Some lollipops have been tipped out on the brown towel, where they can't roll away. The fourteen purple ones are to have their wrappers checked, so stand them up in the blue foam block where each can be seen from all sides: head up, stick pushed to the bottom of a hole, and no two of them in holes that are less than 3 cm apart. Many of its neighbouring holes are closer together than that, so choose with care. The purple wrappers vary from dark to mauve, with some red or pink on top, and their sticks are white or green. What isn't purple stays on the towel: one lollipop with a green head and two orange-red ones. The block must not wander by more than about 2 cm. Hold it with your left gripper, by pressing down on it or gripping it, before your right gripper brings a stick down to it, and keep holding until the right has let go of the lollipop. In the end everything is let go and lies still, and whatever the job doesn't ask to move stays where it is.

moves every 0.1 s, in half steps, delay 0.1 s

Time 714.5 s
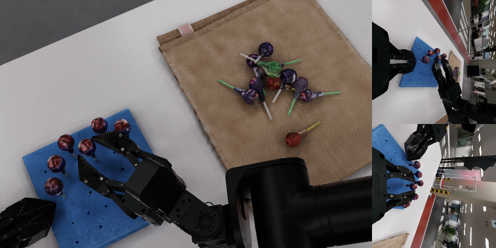C566 R457670316424531557556487582031e587615281 L444682297552562559574503432000e432618178

R543472490502494499500 L494534479491496503500
R558470495506486495500 L494534479491496501500
R588470514513468485500 L496534480491498501500
R609466525519452479500 L496534480491498501500
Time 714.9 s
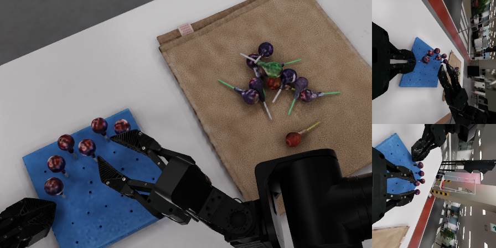C566 R469666314419534547543481588031e600606285 L444682297552562559574503433000e432618178

R625468549520452470500 L495534482491498501500
R621472548517452465500e601402506 L495532482491498501500
R618470553514458460500e581412496 L495532482491498501500
R618474559512464455500 L495532482491498501500
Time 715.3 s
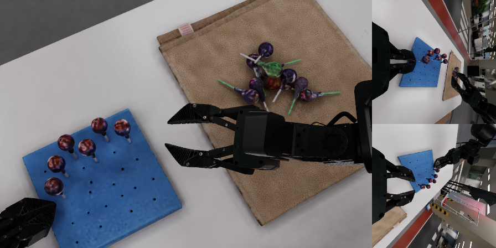C566 R496664322418554521502467594031e620587288 L444682297552562559574503433000e432618178

R613472560510470453500 L495532482491498501500
R615476562507476450500 L496534480491498501500
R613482556500484446500 L494534479491498501500
R615486562498492445500 L494534479491498501500
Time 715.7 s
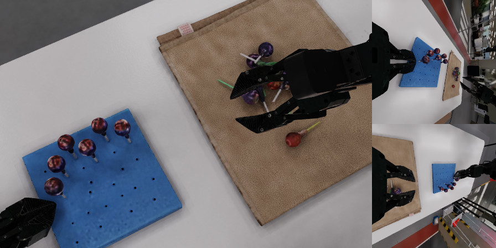C566 R521662332443582506470472591031e626575289 L444682297552562559574503432000e432618178

R612494564494500446500 L494534479491498501500
R613504562490508445500e465496525 L496534480491498503500
R591512551491512455500e459508523 L496534480491498503500
R569520542490516465500 L495534482491498501500
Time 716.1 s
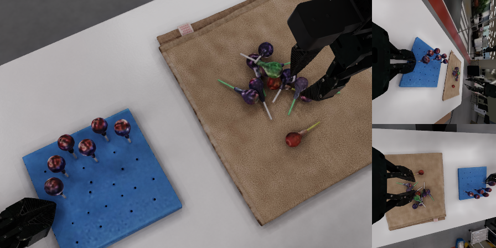C566 R545664343478598500466492594031e621572293 L444682297552562559574503432000e432618178

R540528525494510479500 L495532482493498502500
R518526516498504493500 L495532482493498502500
R508516507 L496532480491498501500
R503506505 L496534480491498501500
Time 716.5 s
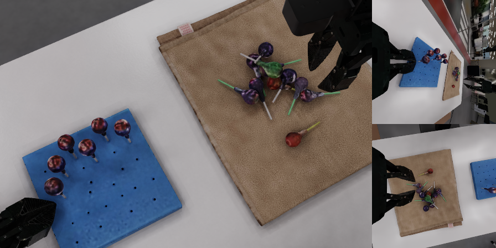C566 R551668346488599497471499596031e617573295 L444682297552562559574503432000e432618178

L496534480491498501500
L495534482491498501500
L495532482491498501500
L495532482491498503500
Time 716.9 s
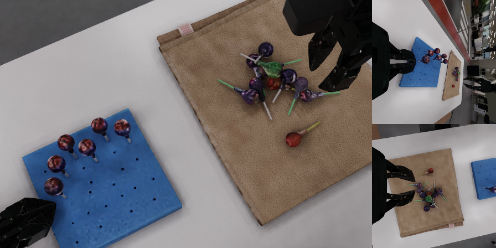C566 R551669346488599497470499595031e616574295 L444682297552562559574502432000e432618178

L495532482493496504500
L495532482493498502500
L496532480493498502500
L496532480491498501500
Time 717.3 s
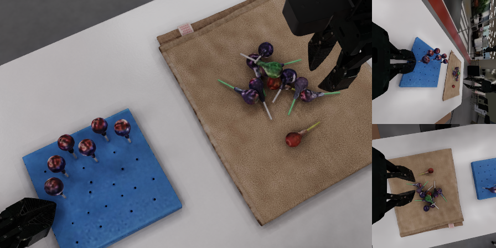C566 R551669346488599497470499595031e616574295 L444682297552562559574503432000e432618178

L496534480491498501500
L495532482491498501500
R495512494512502495500 L495532482491498501500
R491522489522502490500 L496534480491498501500
R488532478513498491500 L494534479491498501500
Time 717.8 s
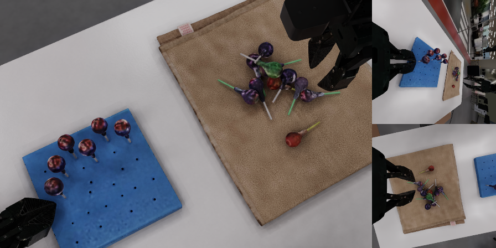C566 R550671347492599507472491595031e616575295 L444682297552562559574503432000e432618178

R490534486506498495500 L494534479491498501500
R495538494506502494500 L494534479491498501500
R497540495508502494500 L494534479491498501500
R497534495 L496534480491498501500
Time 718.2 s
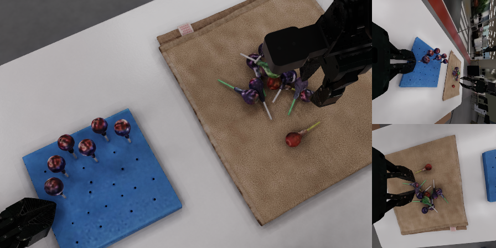C566 R548678345495599513471487595031e613578296 L444682297552562559574503432000e432618178

R501524498 L496534480491496501500
R500516500 L494534479491496501500
R504516495 L496534480491498501500
R505516491498500499469 L496534480491498501500
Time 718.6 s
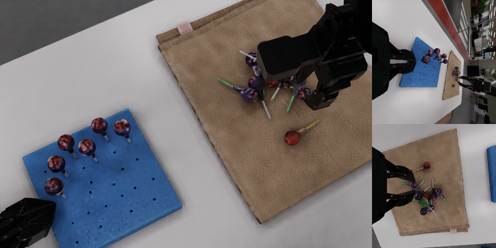C566 R548680347495599514471485595032e612579296 L444682297552562559574503433000e432618178

R505514489499500498469 L495532482491498503500
R510518482495500496478 L495532482491498503500
R510516482495500496485 L495532482491498501500
R510516482496500499485 L495532482491498501500
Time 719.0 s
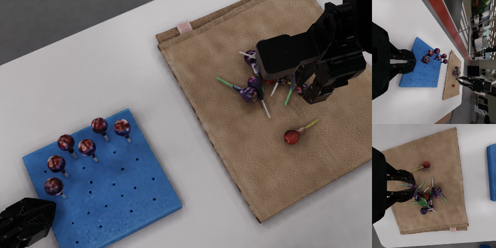C566 R547679347495599515471484594016e611579296 L444682297552562559574503433000e432618178

R509516484496500499485 L496532480493498502500
R508506481 L496534480493498502500
R506496481 L494534479491498501500
R500474481495500496490 L494534479491498501500
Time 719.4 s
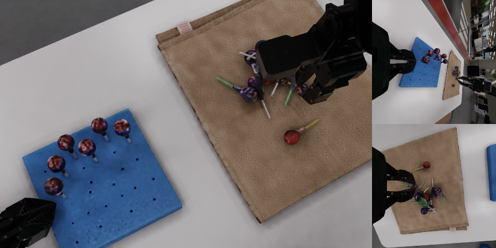C566 R547679346495599515471484594011e612579296 L444682297552562559574503433000e432618178

R495458484496500499490 L494534479491498501500
R487446494 L494534479491498501500
R489446496 L494534479491498501500
R488460498 L494534479491498501500
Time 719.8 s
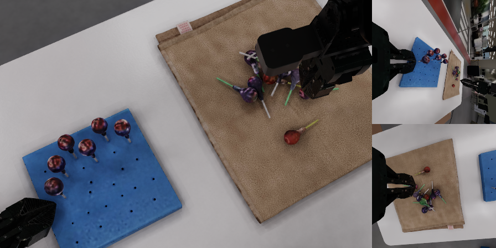C566 R546670344496599513471486595000e613576297 L444682297552562559574503432000e432618178

R492472500 L494534479491498501500
R496486499 L496534480491498501500
R498492499 L496534480491498503500
R500496500 L494534479491498503500
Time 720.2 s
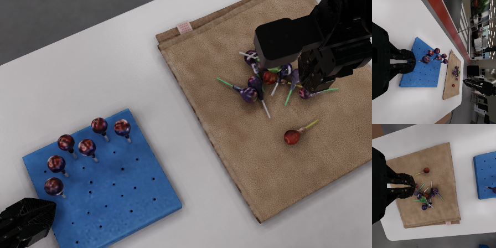C566 R545667344495599513471486595000e613574297 L444682297552562559574503432000e432618178

R500496500 L496534480491498501500
L495534482491498501500
L495532482491498501500
L495532482491498501500
L496532480491498501500
L496534480491498501500
R504500499498500499532 L494534479491498501500
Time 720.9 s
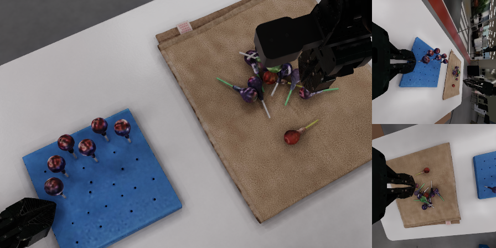C566 R545667344495599513471486595000e613574297 L444682297552562559574503432000e432618178

R511504497498500499532 L494534479491498501500
R515506500501500498525 L494534479491498501500
R515508498501500498510 L496534480491498501500
R514508496 L496534480491496503500
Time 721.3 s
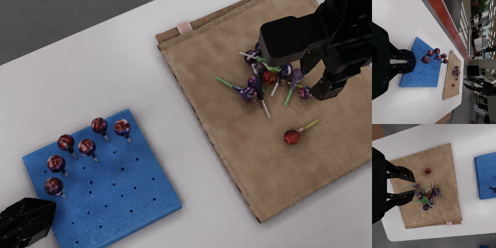C566 R547667344496599513471487595031e614574296 L444682297552562559574503432000e432618178

R516508496 L494534479491496503500
R509506499 L496534480491498501500
R502504499 L496534480491498501500
L496534480491498501500
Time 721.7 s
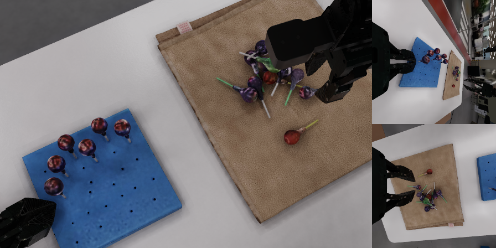C566 R549668343496599513471487595032e615574296 L444682297552562559574503433000e432618178

L496534480491498501500
L495534482491498501500
L495532482491498501500
L495532482491498501500
L495532482493498502500
L496534480493498502500
L496534480491498501500
L496534480491498501500
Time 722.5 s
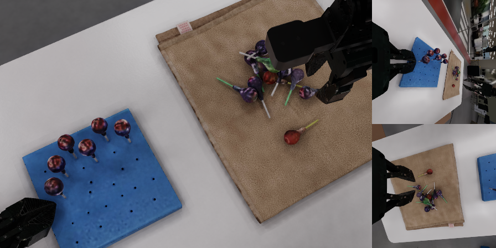C566 R549668343496599513471487595032e616575296 L444682297552562559574503432000e432618178

L496534480491498501500
R498526506510500503500 L496534480491498501500
R496552511519500506500 L495534482491498501500
R499556504513500504500 L495532482491498501500
R499546502508500502500 L495532482491498501500
